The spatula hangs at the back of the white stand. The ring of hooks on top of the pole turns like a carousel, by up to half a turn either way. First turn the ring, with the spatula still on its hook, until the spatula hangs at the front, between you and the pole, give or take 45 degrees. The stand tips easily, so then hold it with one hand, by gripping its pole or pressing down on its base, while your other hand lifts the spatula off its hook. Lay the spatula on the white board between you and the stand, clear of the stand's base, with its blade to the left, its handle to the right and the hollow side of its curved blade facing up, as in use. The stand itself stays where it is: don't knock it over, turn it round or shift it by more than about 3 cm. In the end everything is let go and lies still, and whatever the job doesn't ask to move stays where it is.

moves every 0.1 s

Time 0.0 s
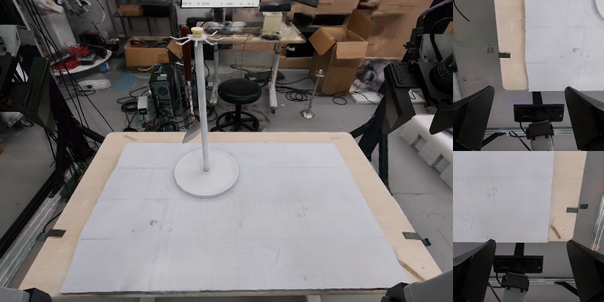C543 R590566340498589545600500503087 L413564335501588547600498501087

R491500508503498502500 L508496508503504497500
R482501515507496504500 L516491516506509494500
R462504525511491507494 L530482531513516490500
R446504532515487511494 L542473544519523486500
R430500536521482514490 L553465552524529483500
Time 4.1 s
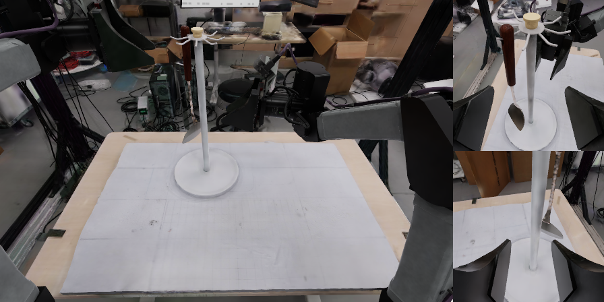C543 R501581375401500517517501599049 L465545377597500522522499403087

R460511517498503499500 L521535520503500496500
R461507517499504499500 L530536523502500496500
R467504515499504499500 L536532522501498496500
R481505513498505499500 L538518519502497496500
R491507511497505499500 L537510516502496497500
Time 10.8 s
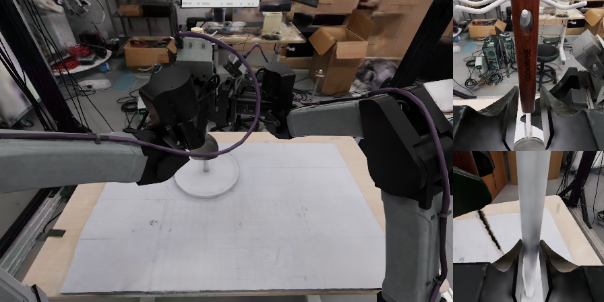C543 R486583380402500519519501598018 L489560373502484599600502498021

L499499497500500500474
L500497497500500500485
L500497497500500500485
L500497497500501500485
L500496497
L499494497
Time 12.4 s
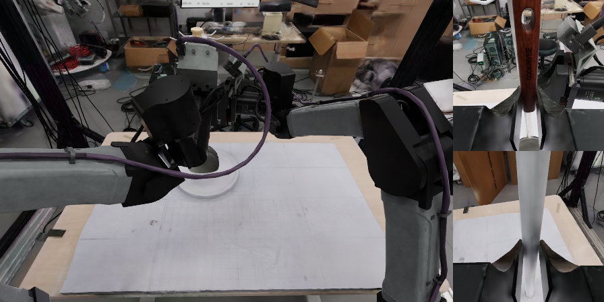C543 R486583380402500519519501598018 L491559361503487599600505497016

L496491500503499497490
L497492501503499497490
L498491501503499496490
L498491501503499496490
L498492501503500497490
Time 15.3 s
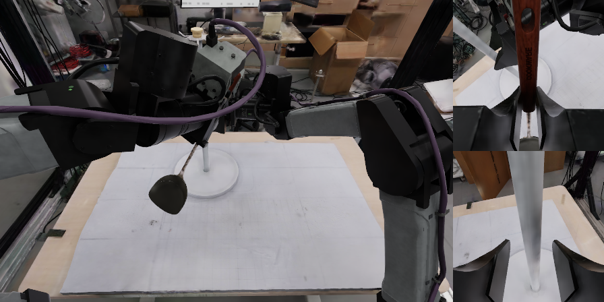C543 R486587379402505519519507598051 L497565344544537582579528445016

R500485502507500503500 L509571480468525532490
R506485500507500503500 L507574480468526532490
R511485498506499503500 L505573481469526531490
R522488494505498502500 L504573483469525531490
R532490490504498502500 L503575483470526530490
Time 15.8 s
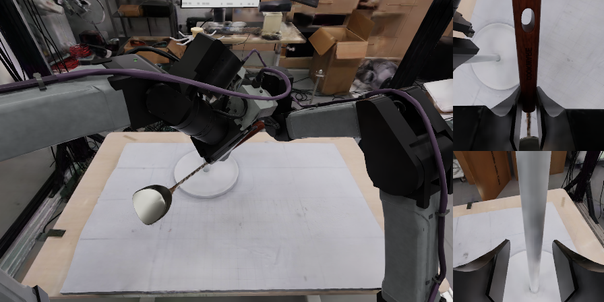C543 R487588378402503518518506598051 L504586340545576546545525414016

R548487488504498502500 L502580484470526530490
R558478486506498502500 L500585484469525531490
R558474485507498503500 L498589486471523529490
R554476484507498502500 L496590486473521527490
R543481484506498502500 L491584485477516523490
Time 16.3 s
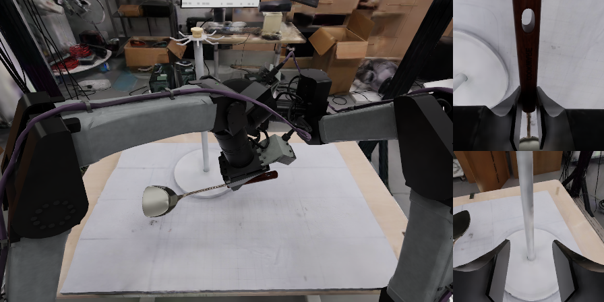C543 R508586376402502520520506598051 L511614340529595511513508401016

R536486485504498501500 L490575487481512520490
R526487488504498501500 L488563487485509516490
R520488490504499501500 L488555487487506513490
R513488491504499501500 L486546486488504511490
R509488491503499501500 L486542486490502510490
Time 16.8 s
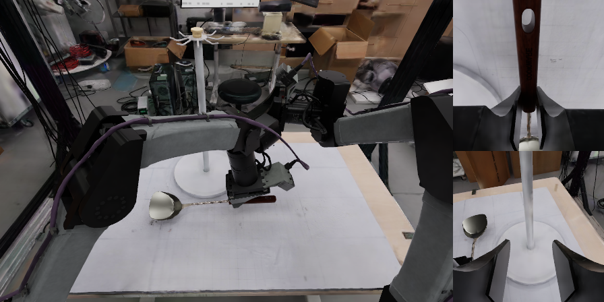C543 R516586375402502519519505598051 L512630340521598500503499400016

R506487492503499501500 L485536486490501510490
R506487493503499500500 L483534485491501510490
R506487493503499500500 L482533484490501511490
R505488492 L481532484490500511490
R504490492 L481531483490500511490
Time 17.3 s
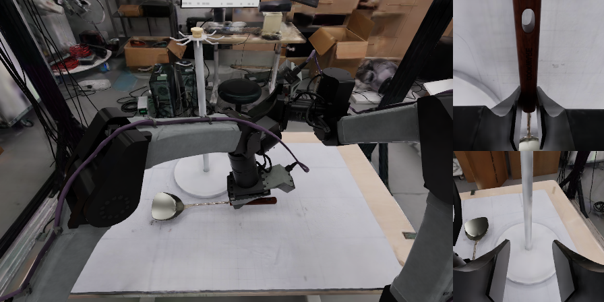C543 R517584375402501520520502598051 L513632341521598500502500400016

R502496494 L481530483490500511490
R501502497 L481529483490500511490
R500506498497500500500 L481529483490500511490
R499505498497500500500 L483526485491500510490
R498504498497499500500 L485517487493500508490
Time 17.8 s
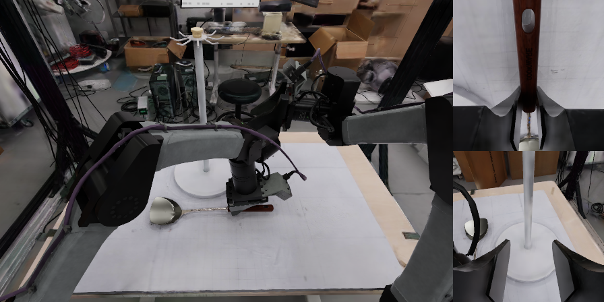C543 R519583373402501519520501598051 L511639339515599495502495400016

R497501499 L489506490496500505490
R498500501 L493500494498500502490
R498500502 L496498496
R499499502 L498496499
R499499503 L498496499
R500499503 L498496499
R500499503 L498496499
R500499503 L498496499
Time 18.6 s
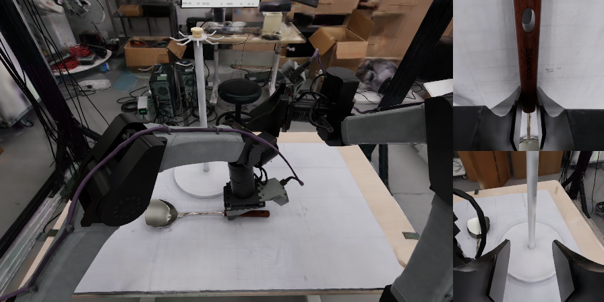C543 R518583373402501518518502598051 L509641337512599492502492400016

R500499503 L499496499
R500499503 L499496499
R500499503 L500496500
R500499503 L500496501
R500500502 L502496502
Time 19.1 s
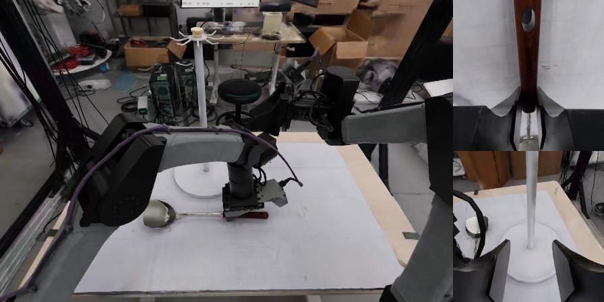C543 R518582373402501518518502598051 L508641336511599491502491400016

L503496503
R500502501 L503497503
R500502501 L503497503
R500502501 L503497503501499499528
R500502501 L503497503501500499528
R500502501 L503497503501500499523
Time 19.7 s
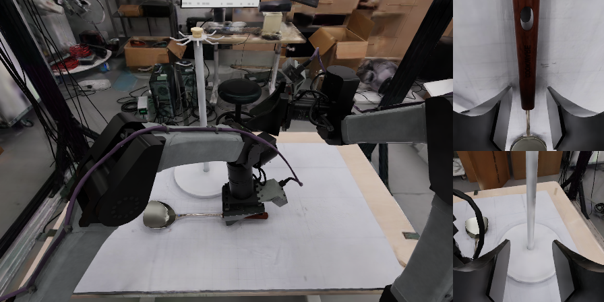C543 R518582373402501518518502598051 L508640336511599491502490400042

R500502501 L504499504
R500502500 L503499504
R500502501 L503499503
R500502501 L501501502
R500502500 L497491498499500501500
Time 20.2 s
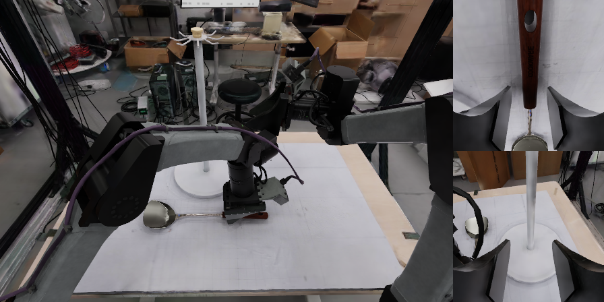C543 R518582373402501518518502598051 L509639337512599492502491400043

L493479495498500503500
L487458495498500503500
L482441495498501502500
L473435498499501501500
L466436499500501500500
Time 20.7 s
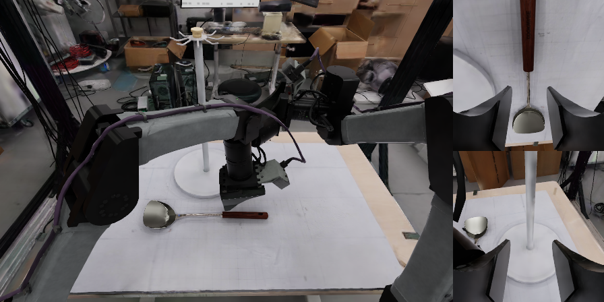C543 R518582373402501519519502598051 L505622338513599492502492400043

L465456497499500501500
L470474496499500501500
L482491495498501502500
L489502493497502503500
L493507493497502503500
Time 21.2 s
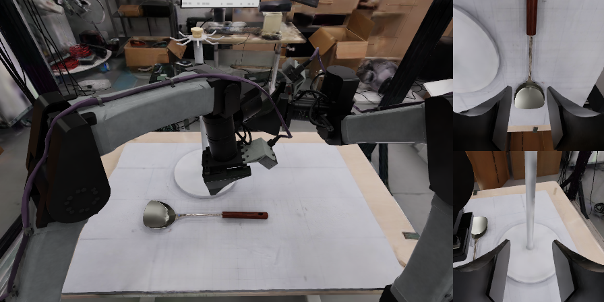C543 R518582373402501519519502598051 L498610339515599495504494400043

L495508494497502503500
L495508494497502503500
L496507495497501502500
L496506495498501502500
L498505496
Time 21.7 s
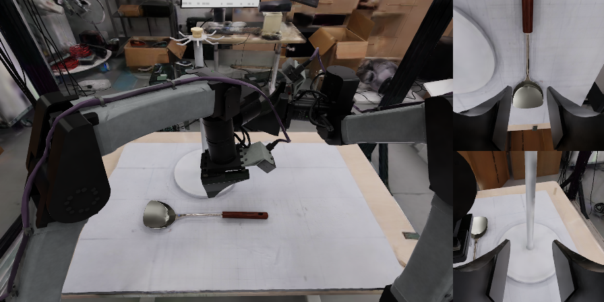C543 R518582373402501519519502598051 L496612337512599492503492400043

L499502498
hold
hold
hold
hold
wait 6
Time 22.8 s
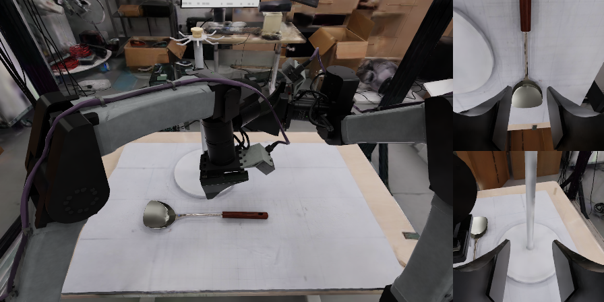C543 R518582373402501519519502598051 L496612337512599492502492400043

hold
hold
hold
hold
hold
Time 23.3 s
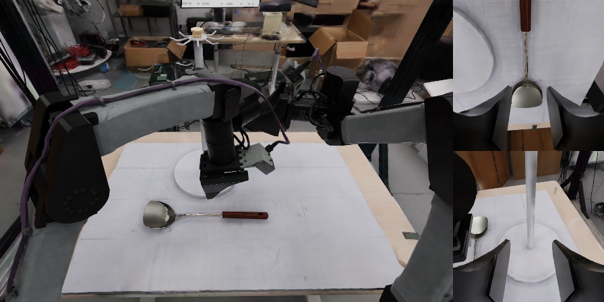C543 R518582373402501519519502598051 L496612337512599492502492400043

hold
hold
hold
hold
hold
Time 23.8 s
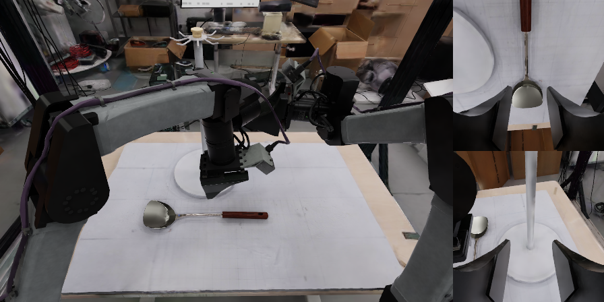C543 R518582373402501519519502598051 L496612337512599492502492400043

hold
hold
hold
hold
hold
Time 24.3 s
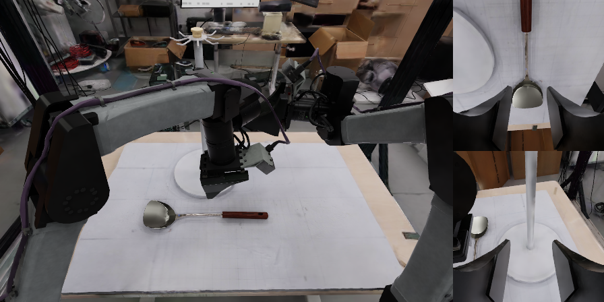C543 R518582373402501519519502598051 L496612337512599492502492400043

done
